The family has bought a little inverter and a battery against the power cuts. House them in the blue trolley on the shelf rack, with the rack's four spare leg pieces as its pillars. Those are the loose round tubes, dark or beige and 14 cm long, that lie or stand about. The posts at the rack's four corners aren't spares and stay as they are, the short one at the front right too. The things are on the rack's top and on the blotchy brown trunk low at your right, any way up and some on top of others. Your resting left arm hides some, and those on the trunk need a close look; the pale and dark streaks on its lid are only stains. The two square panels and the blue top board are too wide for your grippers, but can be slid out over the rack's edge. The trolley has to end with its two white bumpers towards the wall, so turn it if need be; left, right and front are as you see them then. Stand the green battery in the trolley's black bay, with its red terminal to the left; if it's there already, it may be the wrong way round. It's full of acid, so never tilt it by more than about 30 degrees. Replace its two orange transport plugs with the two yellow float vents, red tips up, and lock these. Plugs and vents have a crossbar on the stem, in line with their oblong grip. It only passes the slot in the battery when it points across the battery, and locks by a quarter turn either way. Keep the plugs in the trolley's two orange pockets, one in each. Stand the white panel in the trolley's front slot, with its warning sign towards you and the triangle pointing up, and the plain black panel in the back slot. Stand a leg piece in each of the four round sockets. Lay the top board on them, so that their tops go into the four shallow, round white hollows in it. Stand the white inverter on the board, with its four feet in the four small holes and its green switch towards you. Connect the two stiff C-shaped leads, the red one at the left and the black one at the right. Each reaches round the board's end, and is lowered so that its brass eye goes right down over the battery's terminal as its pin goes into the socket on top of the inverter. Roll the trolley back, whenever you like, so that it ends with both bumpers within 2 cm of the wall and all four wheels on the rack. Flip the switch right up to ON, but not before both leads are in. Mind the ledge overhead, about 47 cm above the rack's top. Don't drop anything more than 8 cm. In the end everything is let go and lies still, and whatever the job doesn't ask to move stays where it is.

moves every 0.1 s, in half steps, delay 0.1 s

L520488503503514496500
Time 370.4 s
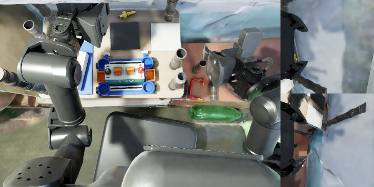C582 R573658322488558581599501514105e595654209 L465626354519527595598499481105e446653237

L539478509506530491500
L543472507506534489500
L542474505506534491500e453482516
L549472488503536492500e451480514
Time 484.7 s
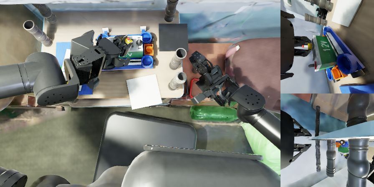C582 R557680318439500579500400500028e627631213 L492652320557553563426500567025e394580249

L503502492
L503502492
L503504492
L503502492
L503502494
L503502494
L503502494
L501502494
L501502494
L503502496
L503502496
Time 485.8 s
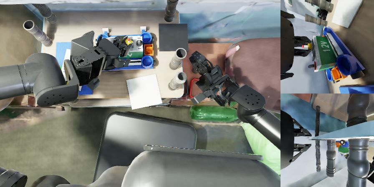C582 R557680318439500579500400500028e627631213 L492652320557553563426501567025e395580250

L503502496
L503502496
L502502498
L502502498
L503502496
L503502496498486500490
L502502498498472500490
L505502497500468500490
L505502495500468500490
L505502495498468500490
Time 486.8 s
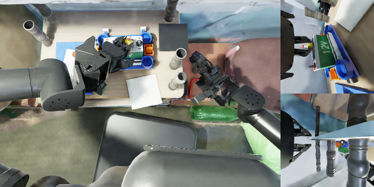C582 R557680318439500579500400500028e627631213 L492652320541553574413500548025e398582254

L505502497498468500490
L505502497498466500490
L505502497498466498490
L507502497498466498490
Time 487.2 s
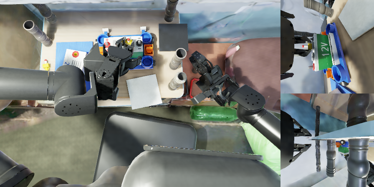C582 R557680318439500579500400500028e627631213 L492652320522553582403501525025e404585262

L506502499498466498490
L506502499498468498490
L506502499498468498490
L504502499498480500490
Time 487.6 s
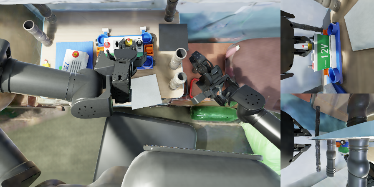C582 R557680318439500579500400500028e627631213 L492652320501553584400501501025e412589268

L504502499
hold
hold
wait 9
L502502498500500498522
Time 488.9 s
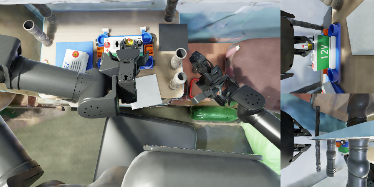C582 R557680318439500579500400500028e627631213 L493652320499554584400501499025e415591270

L502502498500500498522
L502500500500500500517
L499494504500500500505
L497496504
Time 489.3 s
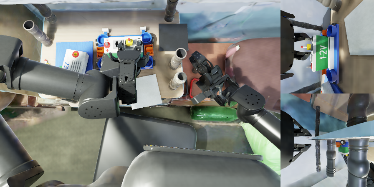C582 R557680318439500579500400500028e627631213 L493653319500555584400501499044e415591270

L497496504
hold
L500480488
L500462474
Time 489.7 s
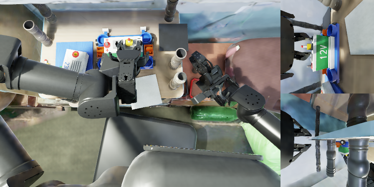C582 R557680318439500579500400500028e627631213 L492652319499554584400501498045e414590270

L504454464
L504454464
L504472478
L503490492
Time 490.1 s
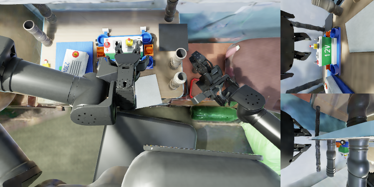C582 R557680318439500579500400500028e627631213 L493644312500554584400501499045e412587269

hold
hold
L455504490486496500500
L410508483469494501500
L389506485465492502500
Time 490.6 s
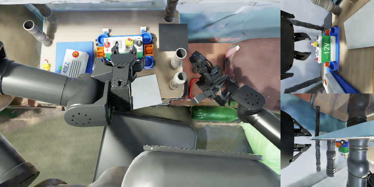C582 R557680318439500579500400500028e627631213 L483646311497564577400500496045e406584262

L392504492467492503500
L392510502467490503500
L392512512467488503500
L391516520469486505493
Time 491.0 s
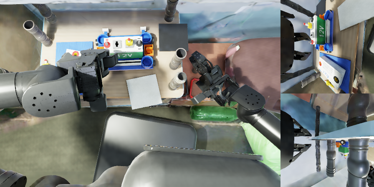C582 R557680318439500579500400500028e627631213 L461649309491582557401496491045e392579245

L391520522469486505493
L396522517467488503494
L396522513465488502500
L419518509473490504500
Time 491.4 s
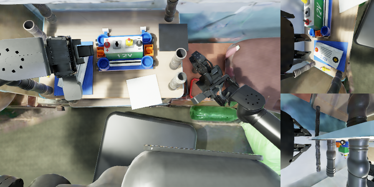C582 R557680318439500579500400500028e627631213 L440654311485593534402490485038e389578239

L442514507481492503500
L455512501482494501500
L453512500482494501500
L439520500475492502500
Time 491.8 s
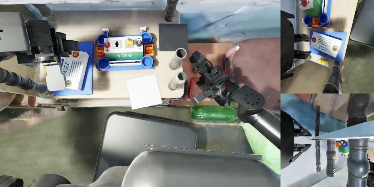C582 R557680318439500579500400500028e627631213 L429657311482596520403486482038e390577242

L428528496467490503500
L424534495463488502500
L428536494463488502500
L444532495471490501500
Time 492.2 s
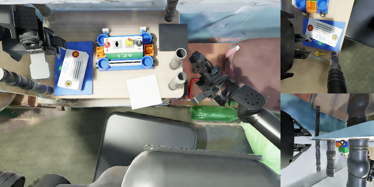C582 R557680318439500579500400500028e627631213 L416663309481598494404480480038e394576249

L460526495479492503500
L472518495484496501500
L478516496486496500500
L484512497490496500500
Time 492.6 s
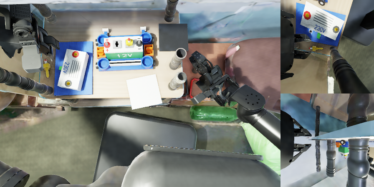C582 R557680318439500579500400500028e627631213 L409667308481596481405477479038e399577256

L488510498494498501500
L496504499
hold
hold
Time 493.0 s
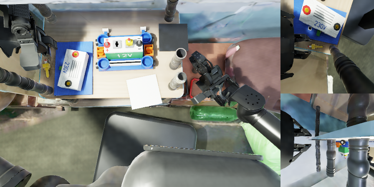C582 R557680318439500579500400500028e627631213 L407668308480596478405476478038e401578258

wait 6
L492518497
L485530493500502500500
L485526493
L490520496
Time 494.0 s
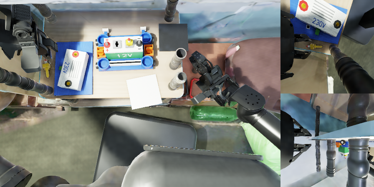C582 R557680318439500579500400500028e627631213 L406672307480596478405476480038e401580259

L490520496
L491520494
L494514497
L494512499
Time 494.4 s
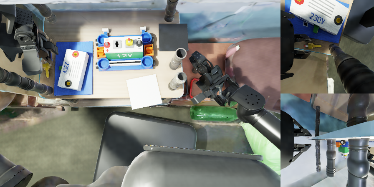C582 R557680318439500579500400500028e627631213 L405676306480596478405476480038e401581259

L494512499
L494514499
L496514499
L496510499
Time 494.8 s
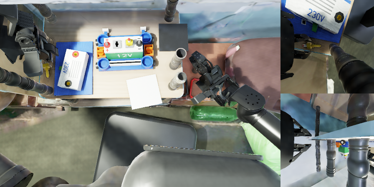C582 R557680318439500579500400500028e627631213 L404679306481596478405476480038e401582259

hold
hold
L500498502500502500476
L500498502500502500476
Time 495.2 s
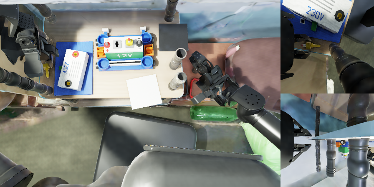C582 R557680318439500579500400500028e627631213 L404679306480596478405476480031e401583259

L500500502500500500483
L500500500500500500488
L500500500500500500488
L500500500500500500488
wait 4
L504472499500498500490
L509444497498494502490
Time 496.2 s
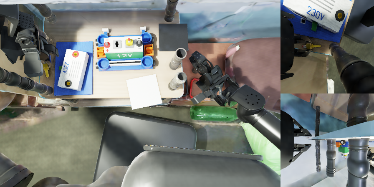C582 R557680318439500579500400500028e627631213 L404677305480595477405476480026e401582259

L521442495493480503490
L534454490491468507490
L539464484491464507490
L545466483491464505490
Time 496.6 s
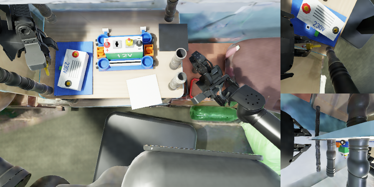C582 R557680318439500579500400500028e627631213 L411667304482593469412471463026e400578257

L542472481493464503490
L544474481497464504490
L542480481500462502490
L543482483502464502490
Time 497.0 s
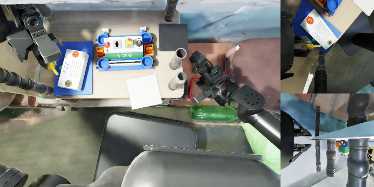C582 R557680318439500579500400500028e627631213 L419662301490592463426468441026e397575253

L541488483504464501490
L542490481506464499490
L540496480508464499490
L542496481508464501490e486488475
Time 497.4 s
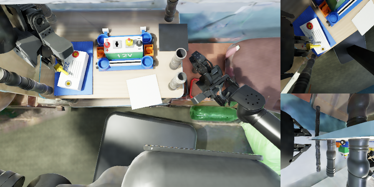C582 R557680318439500579500400500028e627631213 L427661298499594465446470421026e394573247

L544496481508464501490e489488480
L540496480508464501490
L540498478506462501490
L542498481504462501490
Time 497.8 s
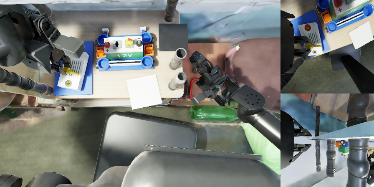C582 R557680318439500579500400500028e627631213 L435660294507595471471474408026e392572244

L542498481504464501490
L542498481506464501490
L533498483504472501490
L526498488500480500490
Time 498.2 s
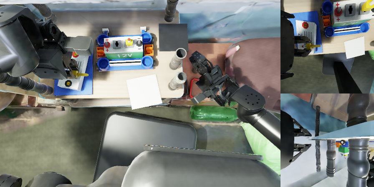C582 R557680318439500579500400500028e627631213 L443660291513596477495477403026e392572243

L522500491500482500490
L522498491502482500490
L520500489502482500490
L520500489502482500490
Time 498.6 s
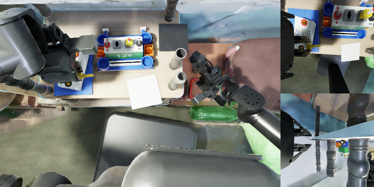C582 R557680318439500579500400500028e627631213 L447660289516597480509478403026e392572245

L522500490500482500490
L522500491500482500490
L528506489504474501490
L537510486506466503490
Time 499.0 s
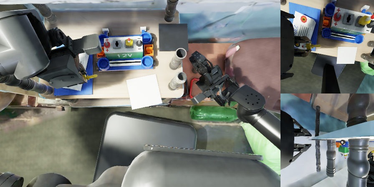C582 R557680318439500579500400500028e627631213 L452661287518597484525480405026e393573246

L533508485506472503490
L523506494506480501490
L517510495504482501490
L517510493504482501490
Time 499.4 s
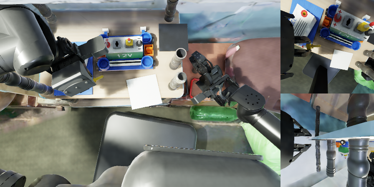C582 R557680318439500579500400500028e627631213 L457663285519598492542484411026e394575249

L517512493506482503490
L519514493506482503490
L519514493506482501490
L517516493506482501490
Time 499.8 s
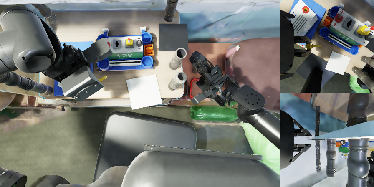C582 R557680318439500579500400500028e627631213 L461666284518598499553489416026e395576250

L520524489508478503490e503502505
L525532486511472506490e505506507
L523538484511474506490
L521540483507480505490
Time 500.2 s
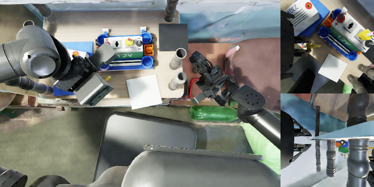C582 R557680318439500579500400500028e627631213 L465671283514598511568499427026e395578251

L512536488502490502490
L505530493
L500522498
L500518498
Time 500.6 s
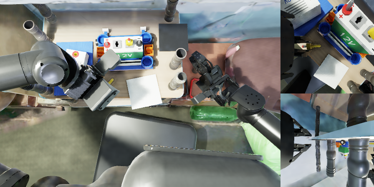C582 R557680318439500579500400500028e627631213 L467677281512599512571500430026e396580252

L500510498
L500504498
hold
hold
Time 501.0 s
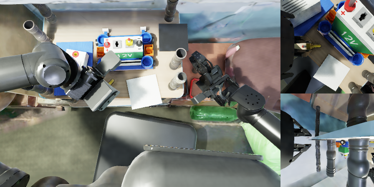C582 R557680318439500579500400500028e627631213 L467678281512599512571500430026e396581253

L500500500500500500520
L500500500500500500520
L500500500500500500516
L500500500500500500505
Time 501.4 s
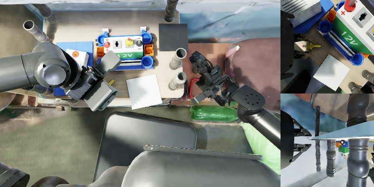C582 R557680318439500579500400500028e627631213 L467678281512599512571500430044e396581253

hold
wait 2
L498478500
L496456497
L496442499
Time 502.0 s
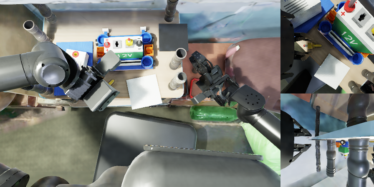C582 R557680318439500579500400500028e627631213 L467674280512599511571499430045e396580252

L496442499
L498466502
L499488504
hold
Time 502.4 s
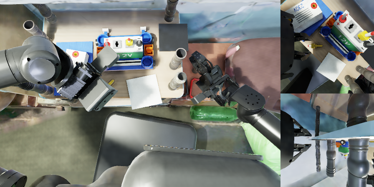C582 R557680318439500579500400500028e627631213 L466667280512599512571500430045e393577247

hold
L494474497512500488500
L489450492524500478500
L490460486529500472500
L494482487529500472500
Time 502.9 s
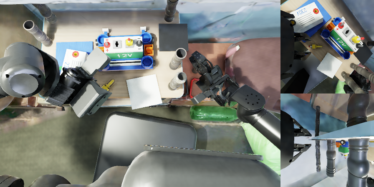C582 R557680318439500579500400500028e627631213 L464661280524594525571500430045e387582231

L493498483527500472500
L493502481527500474500
L495518481520500479500
L499534484513500484500
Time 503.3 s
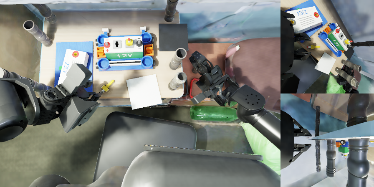C582 R557680318439500579500400500028e627631213 L462662278540581543571501430045e383592205

L498538486508500487500
L498534486506500489500
L498524489503498492500
L497520491503498494500
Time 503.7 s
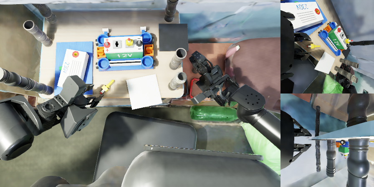C582 R557680318439500579500400500028e627631213 L462668276546575547571500430045e385596193

L499510496
L497506495
hold
hold
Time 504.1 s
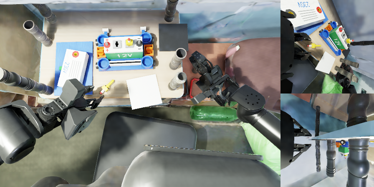C582 R557680318439500579500400500028e627631213 L462669276547574548571500430045e385596192

hold
L503516507500498500500
L509530510500496500500
L509528506
L510522504
L507518505
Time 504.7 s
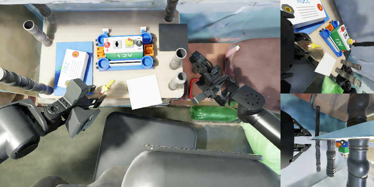C582 R557680318439500579500400500028e627631213 L464674277546574549573500431045e384596196

L505518505
L503514505
L503512505
L505512505
